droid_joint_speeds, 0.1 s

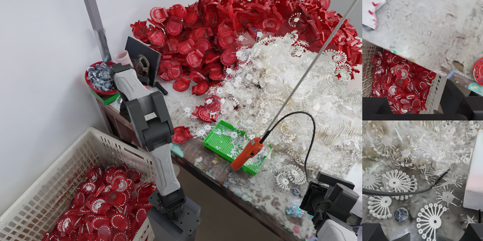R joints 3 72 28 3 -8 -8, 306 -169 482, 73 17 -66, 24 -97 2, 41. L joints 66 107 92 -66 9 39, 146 527 557, 22 9 -97, 43 -90 1, 33. Camera -202 7 1302, 49 39 -78, 62 -78 0

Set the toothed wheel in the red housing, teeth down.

[0.06, -0.08, -0.03, -0.01, 0.18, 0.16, 0.20, 0.00, 0.00, 0.00, 0.00, 0.00, 0.00, 0.54]
